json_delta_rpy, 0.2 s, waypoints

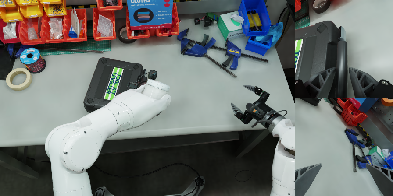R 491 -410 105, 83 36 -42, 55 -57 61, 84. L 576 -10 103, 56 9 -82, -31 -90 -31, 22. Camera 15 8 1124, 45 -3 -89, -11 -99 -2

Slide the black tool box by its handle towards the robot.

{"left": {"position": {"x": -2.1, "y": -1.3, "z": -1.3}, "rotation": {"roll": 0.1, "pitch": 0.4, "yaw": -0.3}, "grip": 0.35}}
